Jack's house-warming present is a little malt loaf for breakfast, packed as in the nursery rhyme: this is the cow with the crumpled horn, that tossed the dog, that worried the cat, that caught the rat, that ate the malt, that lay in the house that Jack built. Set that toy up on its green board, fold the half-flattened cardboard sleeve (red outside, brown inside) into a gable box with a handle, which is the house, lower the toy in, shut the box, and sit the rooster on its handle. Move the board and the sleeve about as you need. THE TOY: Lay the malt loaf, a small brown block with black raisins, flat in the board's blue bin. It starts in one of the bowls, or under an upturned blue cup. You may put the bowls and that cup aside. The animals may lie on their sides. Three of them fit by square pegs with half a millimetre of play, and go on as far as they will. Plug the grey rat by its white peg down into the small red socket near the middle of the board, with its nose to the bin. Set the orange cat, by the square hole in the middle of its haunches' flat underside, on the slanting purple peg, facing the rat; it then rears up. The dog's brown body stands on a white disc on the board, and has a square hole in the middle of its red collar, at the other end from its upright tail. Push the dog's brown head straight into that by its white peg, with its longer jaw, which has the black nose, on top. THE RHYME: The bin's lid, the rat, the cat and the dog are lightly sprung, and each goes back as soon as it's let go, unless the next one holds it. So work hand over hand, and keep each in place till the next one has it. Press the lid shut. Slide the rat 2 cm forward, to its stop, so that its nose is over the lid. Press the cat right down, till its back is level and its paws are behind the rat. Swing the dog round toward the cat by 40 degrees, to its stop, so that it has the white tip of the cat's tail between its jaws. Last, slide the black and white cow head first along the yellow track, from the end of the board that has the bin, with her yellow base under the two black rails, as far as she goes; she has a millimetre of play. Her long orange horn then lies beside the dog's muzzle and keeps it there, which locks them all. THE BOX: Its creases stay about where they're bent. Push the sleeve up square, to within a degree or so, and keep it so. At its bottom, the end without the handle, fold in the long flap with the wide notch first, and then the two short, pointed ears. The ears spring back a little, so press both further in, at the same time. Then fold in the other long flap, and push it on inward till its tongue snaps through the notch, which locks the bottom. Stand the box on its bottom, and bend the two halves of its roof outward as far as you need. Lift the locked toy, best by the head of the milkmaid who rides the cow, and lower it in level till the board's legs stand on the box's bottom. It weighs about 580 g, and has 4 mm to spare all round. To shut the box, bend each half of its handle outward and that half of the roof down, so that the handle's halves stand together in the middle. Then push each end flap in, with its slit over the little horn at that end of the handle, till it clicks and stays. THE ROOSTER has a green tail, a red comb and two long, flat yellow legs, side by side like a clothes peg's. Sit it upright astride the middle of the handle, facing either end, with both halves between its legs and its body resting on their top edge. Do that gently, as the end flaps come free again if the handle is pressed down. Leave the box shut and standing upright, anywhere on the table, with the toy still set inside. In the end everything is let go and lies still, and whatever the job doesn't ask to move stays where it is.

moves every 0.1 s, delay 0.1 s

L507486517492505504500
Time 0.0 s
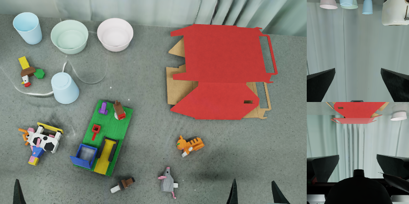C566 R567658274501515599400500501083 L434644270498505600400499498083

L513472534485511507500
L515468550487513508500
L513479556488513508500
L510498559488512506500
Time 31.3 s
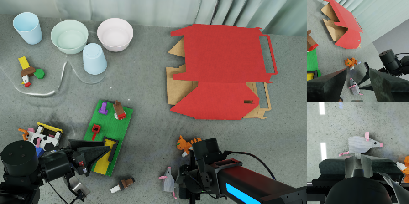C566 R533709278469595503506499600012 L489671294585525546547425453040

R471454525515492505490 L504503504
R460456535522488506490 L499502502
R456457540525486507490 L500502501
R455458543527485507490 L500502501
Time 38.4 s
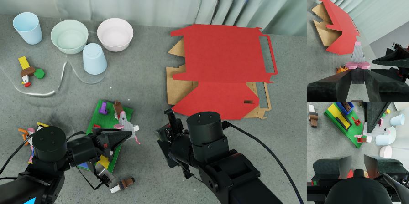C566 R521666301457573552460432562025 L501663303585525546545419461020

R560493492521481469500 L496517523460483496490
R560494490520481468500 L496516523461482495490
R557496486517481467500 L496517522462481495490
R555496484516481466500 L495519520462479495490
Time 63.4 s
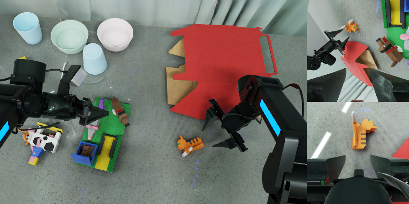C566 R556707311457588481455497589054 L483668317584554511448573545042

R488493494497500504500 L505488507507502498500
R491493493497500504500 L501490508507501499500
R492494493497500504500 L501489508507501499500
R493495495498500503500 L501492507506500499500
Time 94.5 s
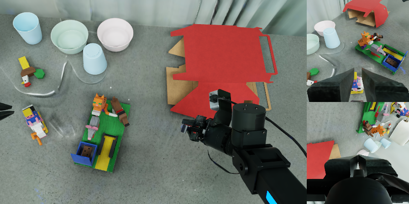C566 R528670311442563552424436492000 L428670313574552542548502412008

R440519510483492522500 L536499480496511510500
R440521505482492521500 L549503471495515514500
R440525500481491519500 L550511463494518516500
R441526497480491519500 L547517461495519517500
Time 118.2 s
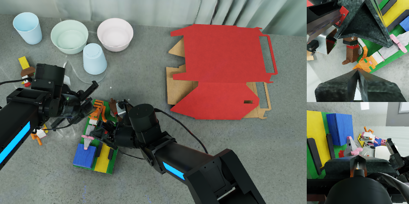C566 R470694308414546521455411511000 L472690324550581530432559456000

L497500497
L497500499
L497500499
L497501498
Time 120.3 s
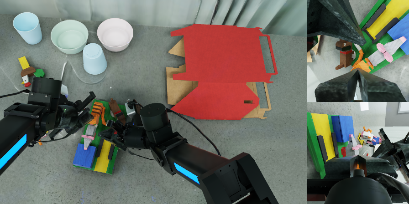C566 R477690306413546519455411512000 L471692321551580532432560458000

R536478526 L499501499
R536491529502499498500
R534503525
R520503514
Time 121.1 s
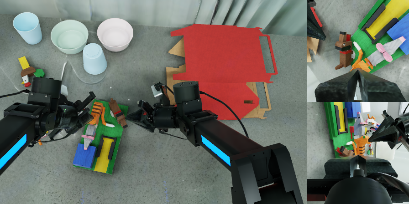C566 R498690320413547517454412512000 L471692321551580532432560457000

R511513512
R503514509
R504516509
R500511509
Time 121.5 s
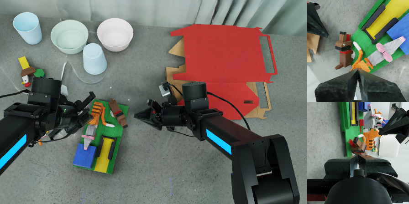C566 R501696322413547516455412512000 L471692321551580532432560457000

R495505510503501500500
R492502508
R493502507
R495503508
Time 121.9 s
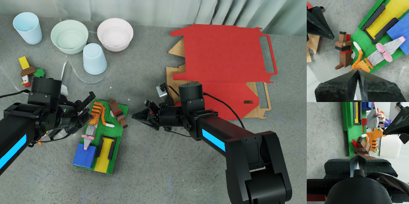C566 R498699323413546516456411511000 L471692321551580532432560457000

R496503509
R495504508
R496503507
R499501507
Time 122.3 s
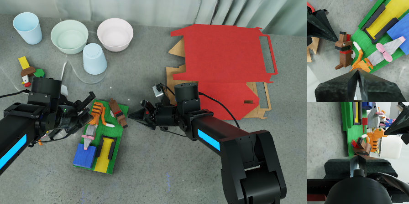C566 R496700323413546516455411511000 L471692321551580532432560457000

R501499507
R502499507
R502500507
R502500507
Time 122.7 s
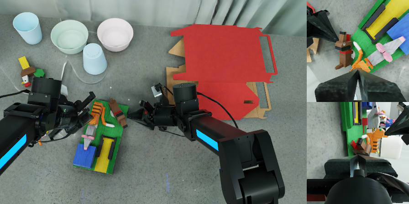C566 R496700324413546517455411511000 L471692321551580532432560457000

R502500505
R502500503
R502500502
hold
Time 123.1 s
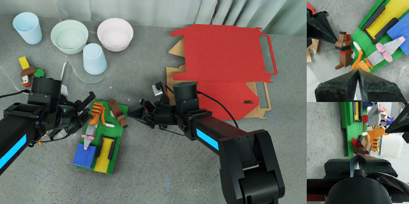C566 R496700325413546518455411511000 L471692321551580532432560457000

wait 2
R495500497
R490500495
R486500491
R486500489
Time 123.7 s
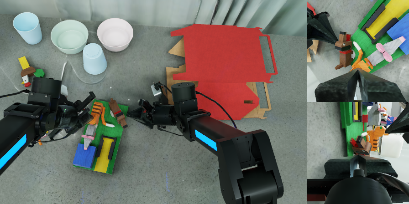C566 R494701324413547518455411510000 L471692321550580532432560457000

R492499493
R492498495
R491498495
R490498494
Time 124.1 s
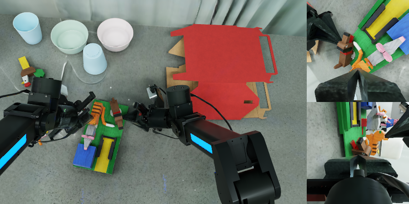C566 R492701323414547519454412511000 L471692321550580532432560457000

R489498494
R490498495
R490498495
R493498496
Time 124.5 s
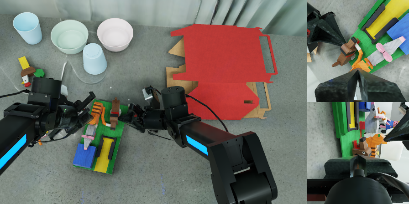C566 R488701322414547519454412511000 L471692321550580532432560457000

R495498497
R497498497
R497498497
R497498497
R497498497
R498498497
R498499498
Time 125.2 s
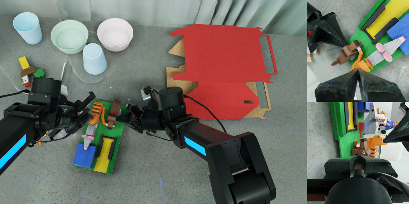C566 R488701321414547519454412511000 L471692321550580532432560457000

R498499498
R498499499
R499499499
R499499499
R499499499
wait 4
L500494500
L500486500
L491472495500501500500
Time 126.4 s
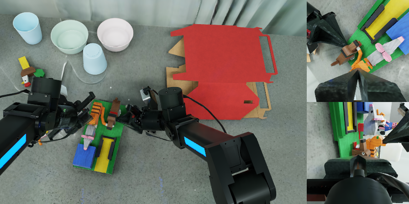C566 R487700320413546518455411510000 L470692319548582530431557455000

R501501501 L485457494503503499500
R502501502 L487462502507508501514
R502501502 L494476510508512503513
R502501502 L502488510507511502529
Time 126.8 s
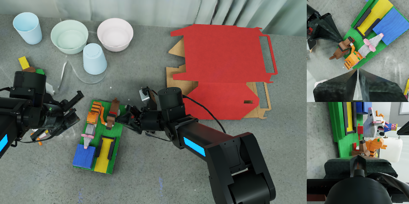C566 R487700320413546517455411510000 L463683316544586528426552456007

R502501502 L504490510506508499521
R502501502 L501491514507511502521
R502501502 L496491518508516506511
R502501502 L488493519508524513506
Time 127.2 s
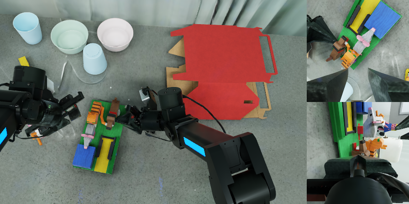C566 R487700320413546517455411510000 L459684318538589523416544468040

R501501502 L484495518508530516500
L481496516506535517500
L481495515504537517500
L481494512502537515500
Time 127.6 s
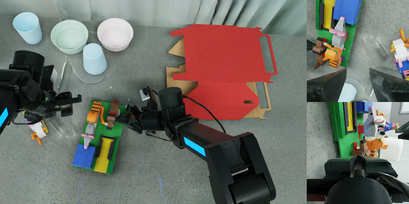C566 R487700321413546518455411510000 L451684322523596514403524499040

L481494510500537513500
L481493508498538512500
L481493507497538511500
L483492505495538509500
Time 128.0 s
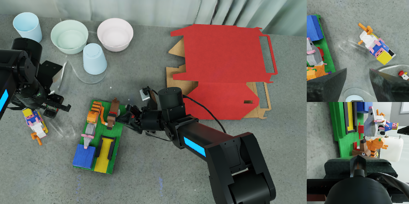C566 R487701321413547518455412511000 L441683324504600501409503542040

L483492504493538507500
L483492502491537506500
L483492501489537505500
L493495502494524501500
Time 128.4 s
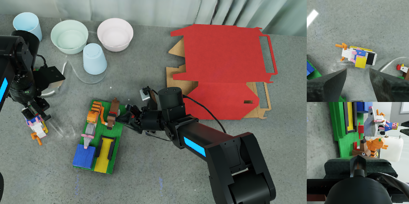C566 R487700321413547518455412510000 L432681323484598487442501581040

L503497504499511496500
L510498508503502494500
L511498509504500494500
L511500509504500494500
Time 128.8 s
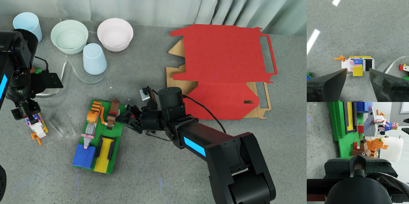C566 R487700321413547518455412510000 L430680322480597484450504587040

L511500509505500493500
L510500508504500494500
L507499505503500496500
L503497503
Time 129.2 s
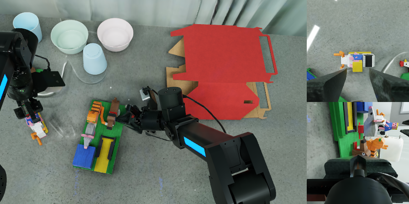C566 R487700321413547518455412510000 L432681324485598487450504587040

L502498501
L501498501
hold
hold
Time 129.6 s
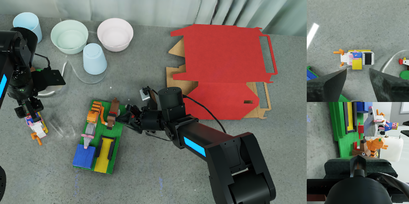C566 R487700321413547518455412510000 L432681324486598488450504587040

hold
L500507499
L499512498
L499514499500499500500
L499509500
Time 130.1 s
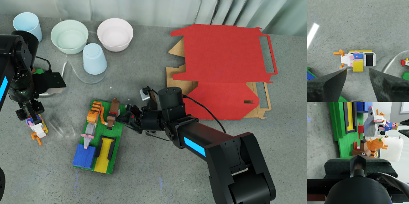C566 R487700321413547518455412510000 L432683324486598487450504587040

L499508500
L498508499
L498508500
L497507500
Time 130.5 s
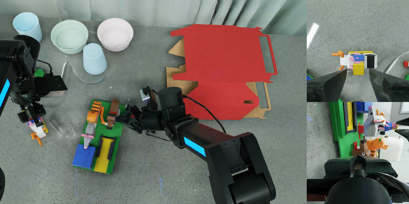C566 R487700321413547518455412510000 L432687323486598487450504587040

L498505500
L498505500500499500489
L498505500500499500489
L498504499500499500477
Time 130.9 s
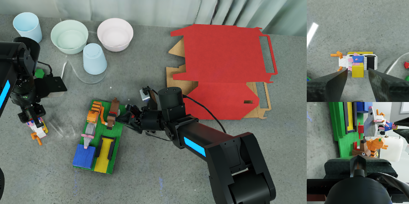C566 R487700321413547518455412510000 L432688323486598488450504587034

L499502499500499501482
L499501499500499501490
L499500500500499500494
L499500500500499500494
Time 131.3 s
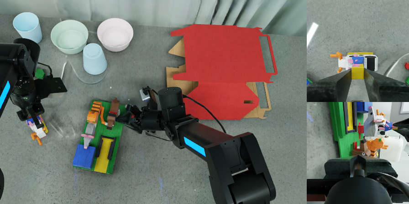C566 R487700321413547518455412510000 L432689323486598488450503586020

L499500499500500500494
L499500499500500501489
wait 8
L500485500
L501471500
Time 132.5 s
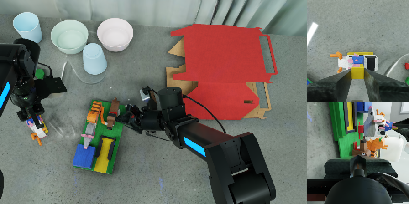C566 R487700321413547518455412510000 L432688323486598488450503586020

L511461496502487499490
L522459490504476498490
L531464486506466497490
L535470486507462496490
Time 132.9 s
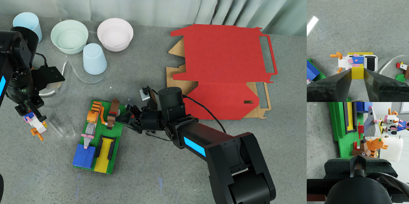C566 R487700321413547518455412510000 L436673321488599490431499572020

L535477485506460496490
L532480484505459496490
L531482483504459496490
L531483483504459495490
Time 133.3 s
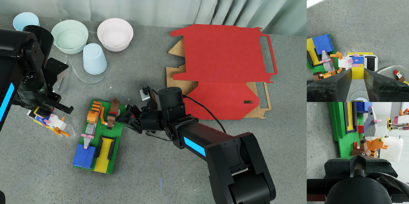C566 R487700321413547518455412510000 L447665314495600492405498532020

L530485482503459495490
L530486481503459495490
L529489481503459496490
L528490481502459495490
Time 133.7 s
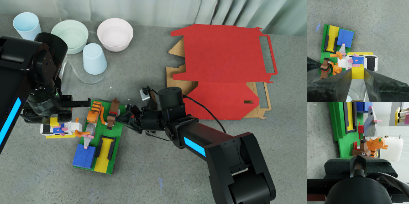C566 R487700321413547518455412510000 L457661305503600494402502483020

L527492481501459495490
L525493480500459495490
L525495479499459495490
L524497478498459495490
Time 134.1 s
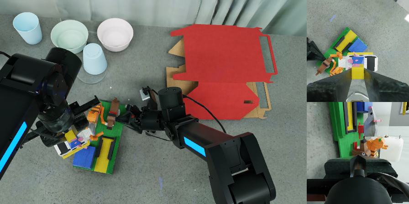C566 R487700321413547518455412510000 L466659294510599495422505438020

L522501477497459496490
L521504476497459496490
L519512478496461496490
L518519480496463495490
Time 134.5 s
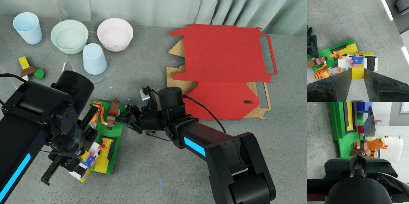C566 R487700321413547518455412510000 L474661282515599496460502408020

L511528491498477497490
L506533500501489498490
L503532509502497499490
L504529512
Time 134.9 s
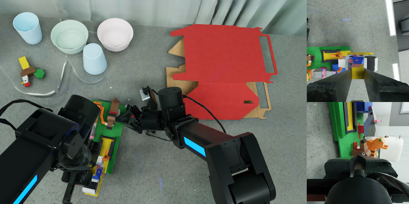C566 R487700321413547518455412510000 L477673279518598497479501402020

L503526513
L502525512
L501515508
L501506505
